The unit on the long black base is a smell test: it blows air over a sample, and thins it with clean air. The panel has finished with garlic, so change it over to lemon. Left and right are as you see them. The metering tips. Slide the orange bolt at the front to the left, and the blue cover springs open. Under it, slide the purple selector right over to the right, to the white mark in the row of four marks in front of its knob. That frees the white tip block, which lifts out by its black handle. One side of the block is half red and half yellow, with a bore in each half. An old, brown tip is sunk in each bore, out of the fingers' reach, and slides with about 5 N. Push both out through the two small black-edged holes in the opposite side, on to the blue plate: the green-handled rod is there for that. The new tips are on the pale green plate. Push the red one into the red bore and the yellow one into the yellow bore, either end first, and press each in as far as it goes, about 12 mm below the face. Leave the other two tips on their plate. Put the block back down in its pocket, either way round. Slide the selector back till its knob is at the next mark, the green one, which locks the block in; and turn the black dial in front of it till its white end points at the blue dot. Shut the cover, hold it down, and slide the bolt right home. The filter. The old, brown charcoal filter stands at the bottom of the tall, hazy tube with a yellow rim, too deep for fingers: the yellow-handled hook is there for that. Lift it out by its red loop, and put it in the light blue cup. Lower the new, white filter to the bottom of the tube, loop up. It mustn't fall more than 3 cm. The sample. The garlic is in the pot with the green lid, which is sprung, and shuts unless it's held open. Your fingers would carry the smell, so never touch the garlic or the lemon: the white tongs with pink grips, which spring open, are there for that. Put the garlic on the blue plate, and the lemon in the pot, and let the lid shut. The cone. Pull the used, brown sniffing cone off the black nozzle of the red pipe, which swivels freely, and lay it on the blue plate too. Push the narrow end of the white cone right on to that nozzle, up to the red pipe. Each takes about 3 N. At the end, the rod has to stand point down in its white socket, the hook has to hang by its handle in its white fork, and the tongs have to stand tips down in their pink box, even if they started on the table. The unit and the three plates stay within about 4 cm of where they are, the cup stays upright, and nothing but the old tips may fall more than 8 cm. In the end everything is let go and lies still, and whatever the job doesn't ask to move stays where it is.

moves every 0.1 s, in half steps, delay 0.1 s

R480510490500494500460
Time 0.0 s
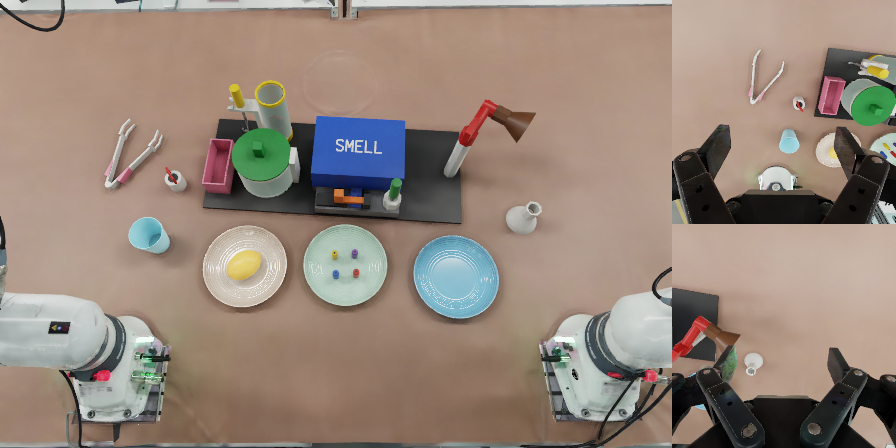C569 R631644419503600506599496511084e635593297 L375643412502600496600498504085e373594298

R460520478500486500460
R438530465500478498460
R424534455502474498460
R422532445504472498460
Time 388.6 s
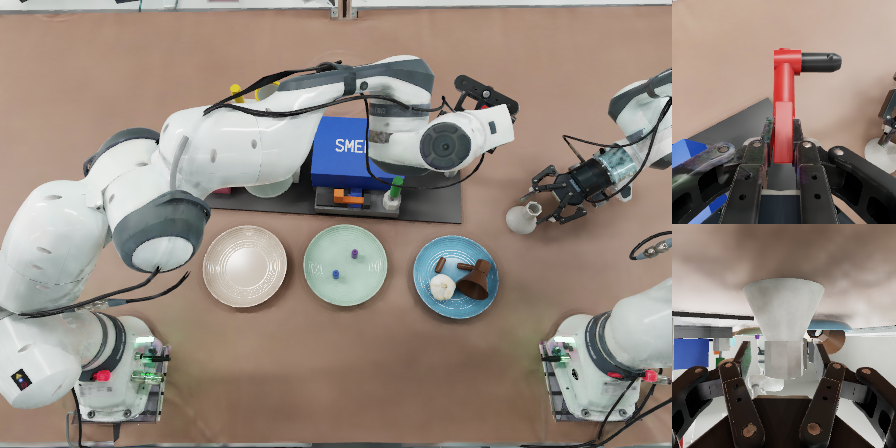C569 R610744350418543461543500410061e640609327 L569704383537575555583500445014e434634312

hold
R500500498500500500460
R500502498498500500460
R500502498498500500460
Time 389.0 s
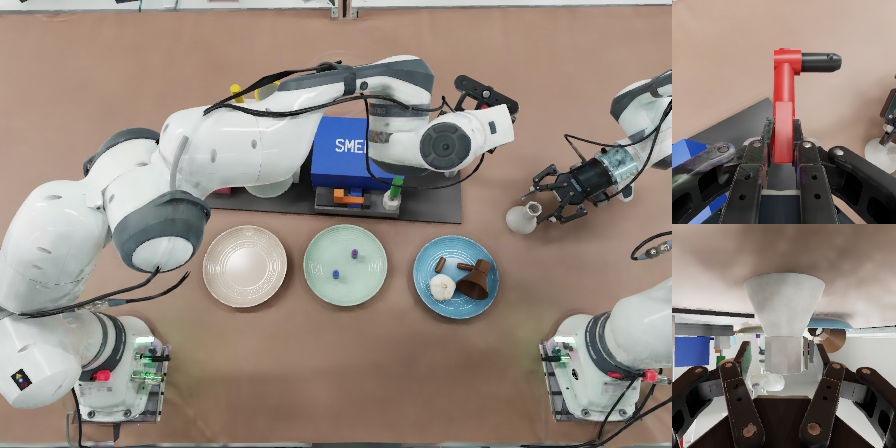C569 R610743350418543462542500409040e641608326 L569704383537575555583500445014e434634312

R500502500498500500460
R502502500500500500464
R502502500500500500464
R502502500500500500464
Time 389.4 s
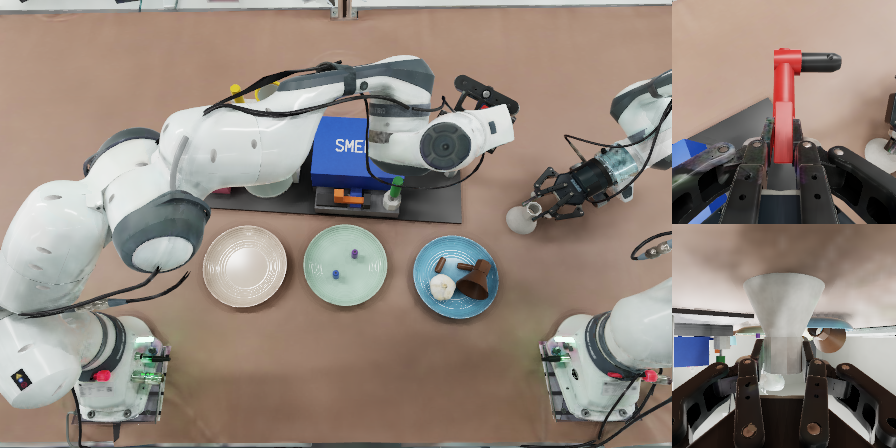C569 R610743350418543462542500409036e641608325 L569704383537575555583500445014e434634312

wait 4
R500474502498500496490
R500446504496500494490
R500438516488502480490
R500438522480504466490
R500448524474502454490
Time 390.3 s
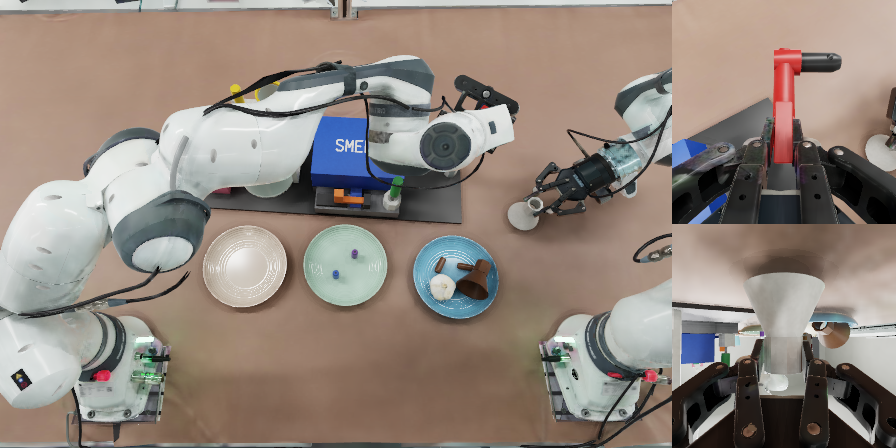C569 R610738353419546463540495408036e640605321 L569704383537575555583500445014e434634312

R498462524472502448490
R498472524470502448490
R500478526470502446490
R504482530470502446490
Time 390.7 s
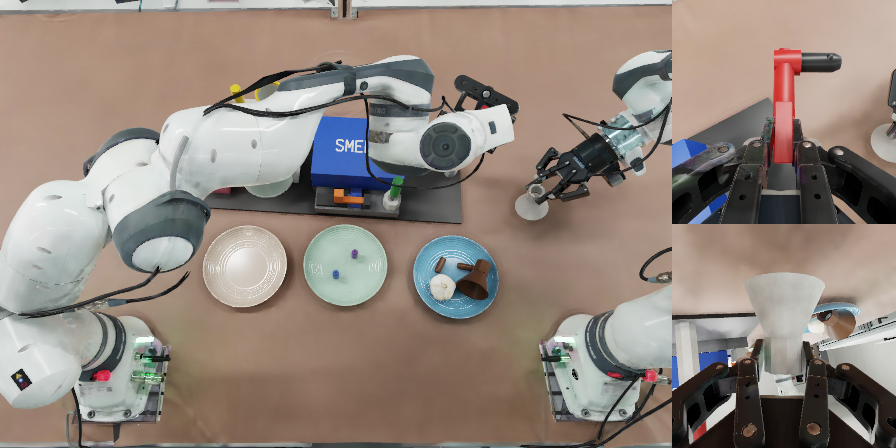C569 R609733358432560458532473409036e637600312 L569704383537575555583500445014e434634312

R508482538470502446490
R508482542470502446490
R508482544470504446490
R506482544470504446490
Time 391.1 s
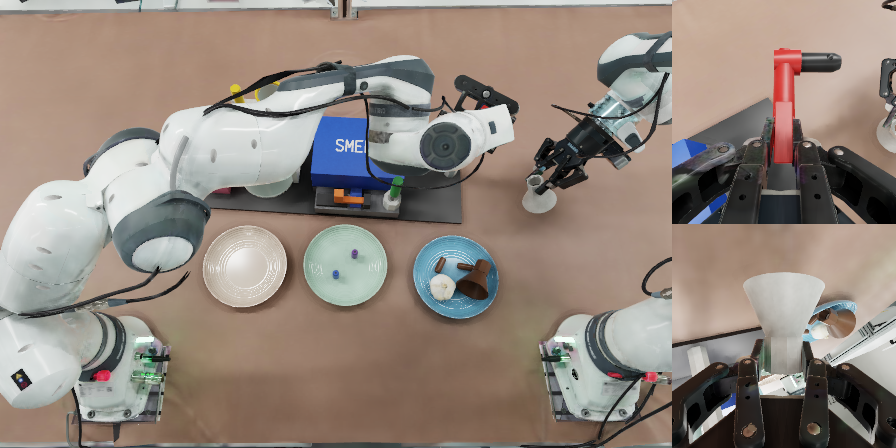C569 R609730362445569453522457412036e635599310 L569704383537575555583500445014e434634312

R506482542468504446490
R506482540466502446490
R506486542464502444490
R508492544464502444490
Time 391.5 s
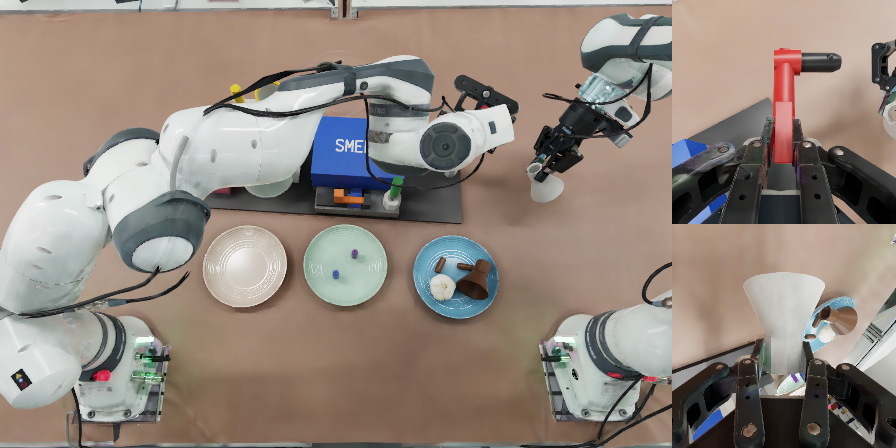C569 R609725367460574447506444417036e632599312 L569704383537575555583500445014e434634312

R508498548465502442490
R510500550463502442490
R510500550463502440490
R512500552463502440490
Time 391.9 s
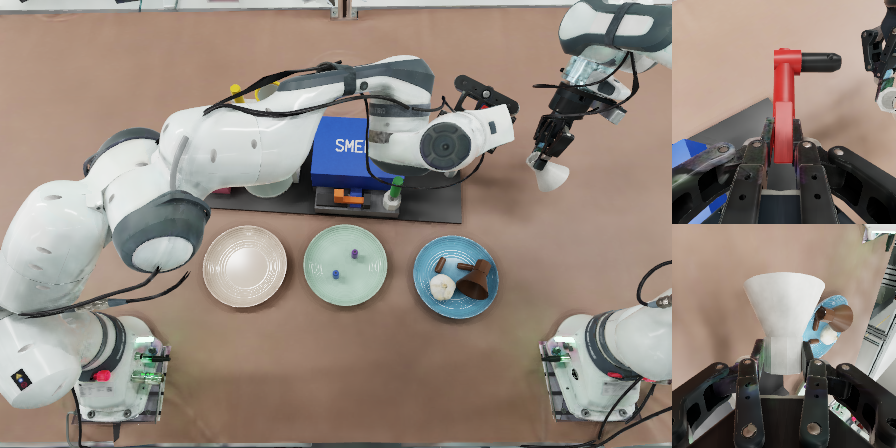C569 R609722373477574436486433427036e627604319 L569704383537575555583500445014e434634312

R512498554465500438490
R506486556467500440490
R497474560469500442490
R481464562476498454490
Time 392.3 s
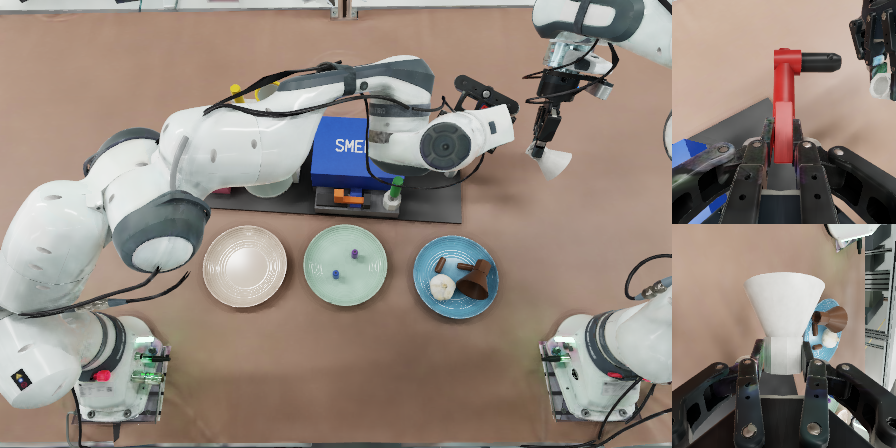C569 R607718379490568427469428438036e622611327 L569704383537575555583500445014e434634312

R467456562482496466490
R472472550488496476490
R480488538492496480490
R484502526492496484490
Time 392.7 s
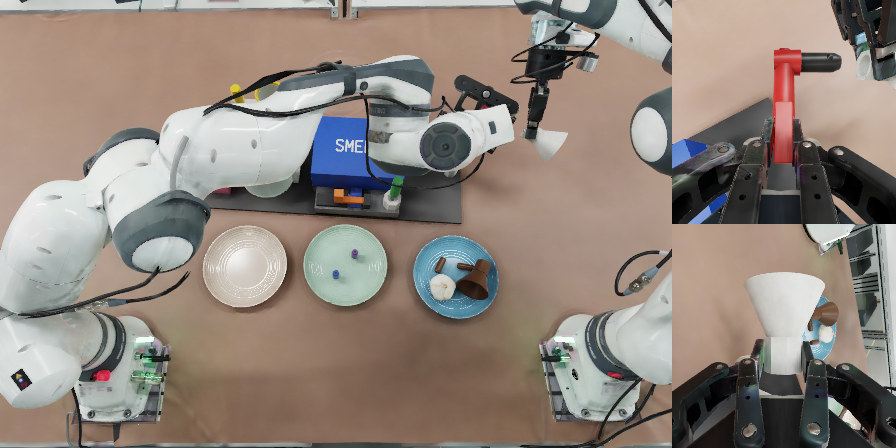C569 R603712385495566425465429439036e619616332 L569704383537575555583500445014e434634312

R486510518492498486490
R486512516492498486490
R488512512492498486490
R490510508492498488490
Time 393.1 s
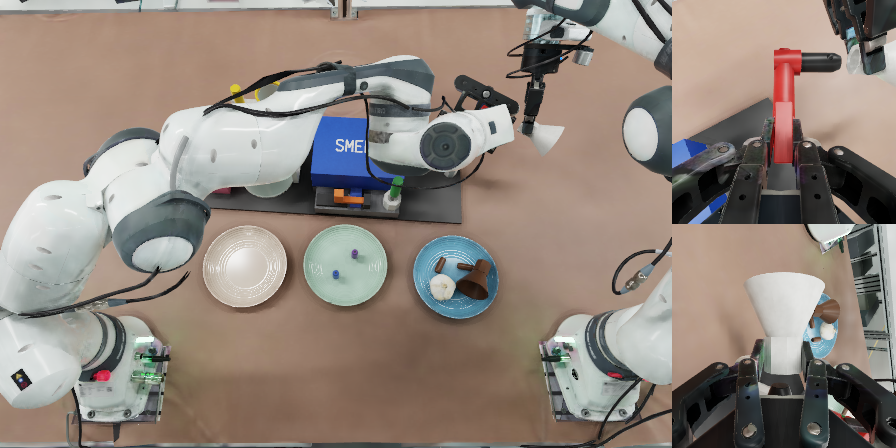C569 R602712387496567425464429439036e618618333 L569704383537575555583500445014e434634312

R492508506490498488490
R494508504490500488490
R494508504492500488490
R494510504492500488490
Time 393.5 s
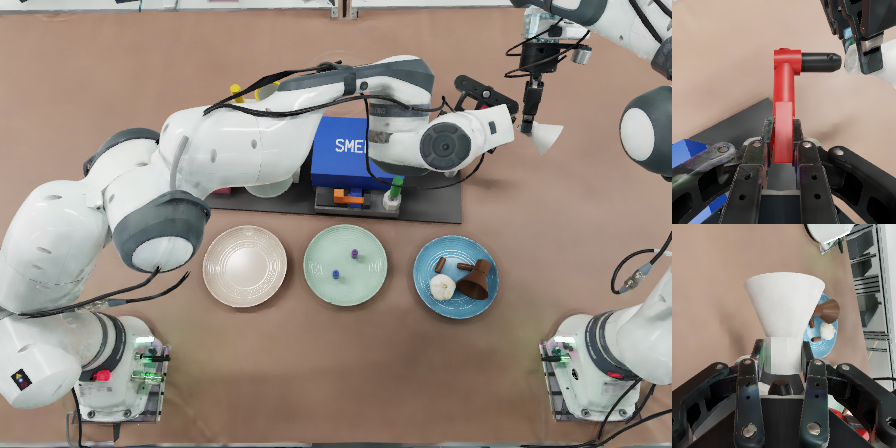C569 R602712387496566425464429439036e618619334 L569704383537574555583500445014e434634312

R494510504492500488490
R494510504492500488490
R494510504492500488490
R494510504492500488490
R494510504492498488490
R494510506494498490490
R496510510496498492490
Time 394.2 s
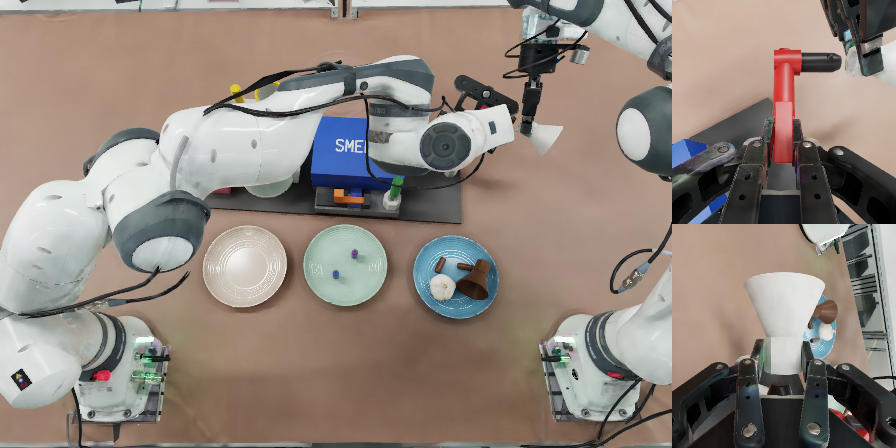C569 R601713386498564423462428441036e617620335 L569704383537574555583500445014e434634312

R498504510498498494490
R500500510
R502498508
R502498508
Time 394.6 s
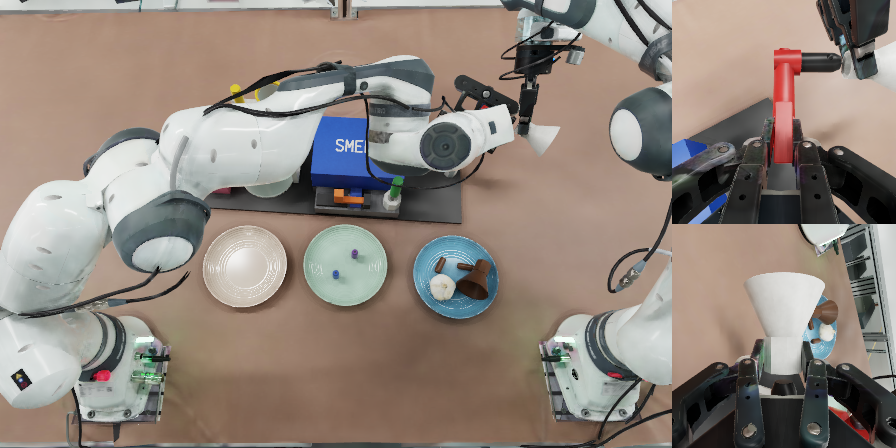C569 R601713387498564423462428442036e616621336 L569704383537574555583500445014e434634312

R502500506
R502500506
R502500506
R502500506
R502500506
R502500506
R502502506
R502502504
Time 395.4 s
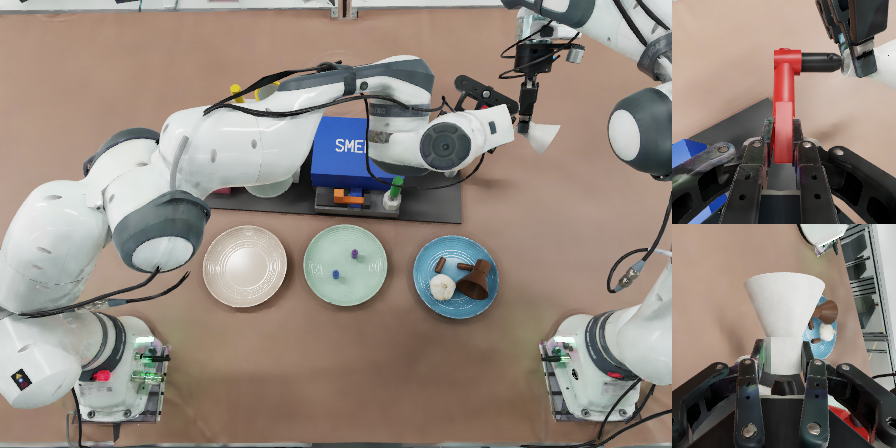C569 R601713387499563423461429442036e616622336 L569704383537574555583500445014e434634312

hold
hold
hold
hold
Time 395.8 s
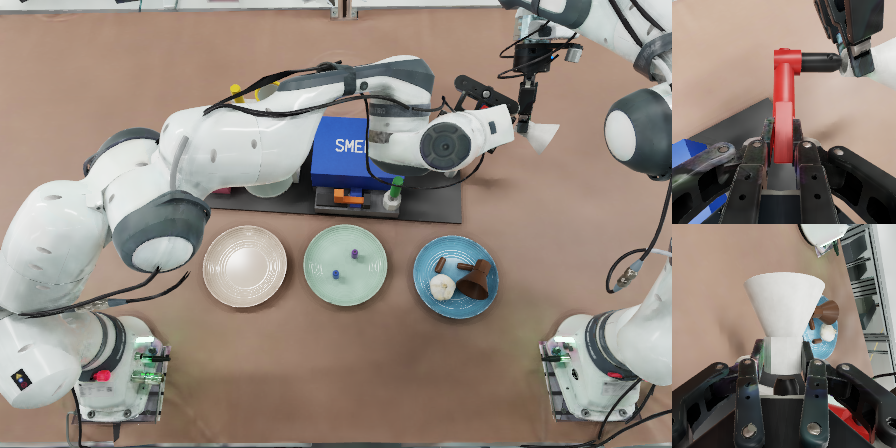C569 R600713388500563423461429442036e615623336 L569704383537574555583500445014e434634312

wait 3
R496500500502500500490
R490498502502502502490
R486498506
R482498510
R480500512
R478502512
R472502514
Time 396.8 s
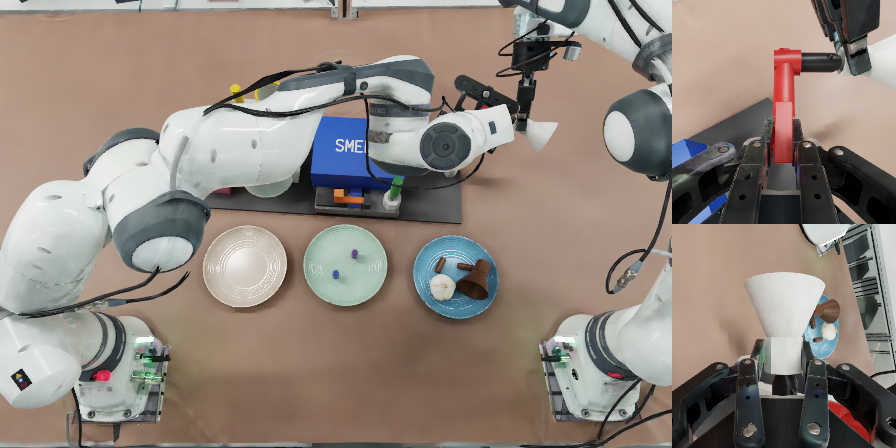C569 R599713389501564424461430441036e615623337 L569704383537574555583500445014e434634312

R468504516
R462504520498504504490
R456504522498506504490
R454504526500506504490
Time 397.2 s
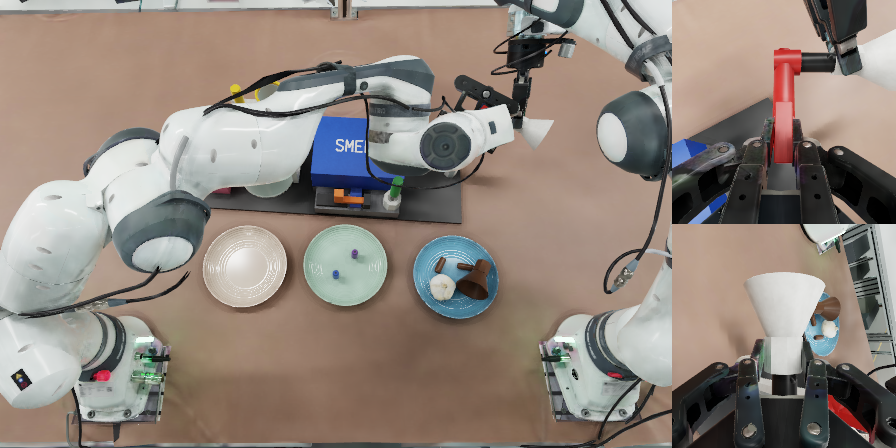C569 R596713390501564423460430441036e614626338 L569704383537574555583500445014e434634312

R452502530500504504490
R460504526502504506490
R460504526500504506490
R464504524500506506490
